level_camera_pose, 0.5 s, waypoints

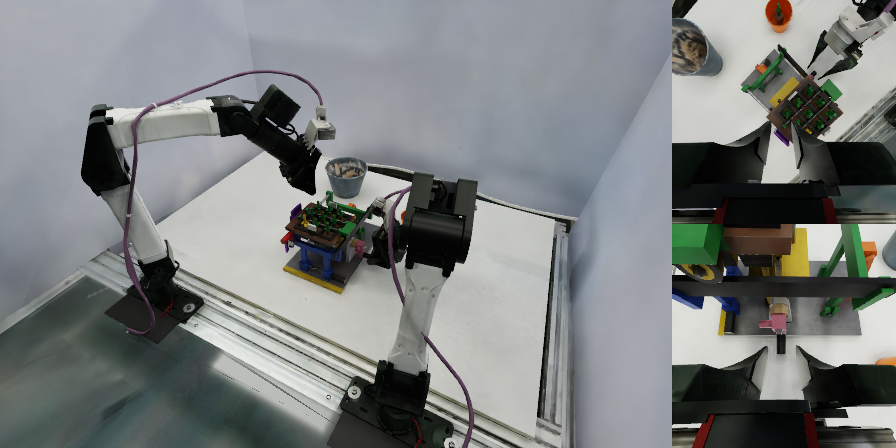R 94 640 658, -77 49 42, 47 -1 88, 45. L -66 464 721, 68 70 21, 30 0 -95, 34. Camera 692, -1 63 77, 100 1 0
R523660415423549542547499588045 L484616430568570521530500405034

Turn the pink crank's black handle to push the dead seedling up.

R522662414424550541548501588045 L484616430568571521530500405034
